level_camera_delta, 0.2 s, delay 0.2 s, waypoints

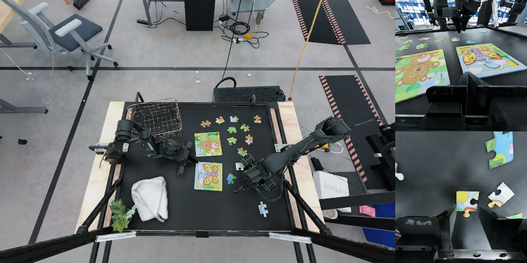R 293 879 151, 0 100 0, -57 0 82, 40. L -12 896 223, 90 36 -25, -27 1 -96, 0. Camera 910, 0 91 42, 100 0 0

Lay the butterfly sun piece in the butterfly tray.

R430488489500521500496 L499503499501499503500
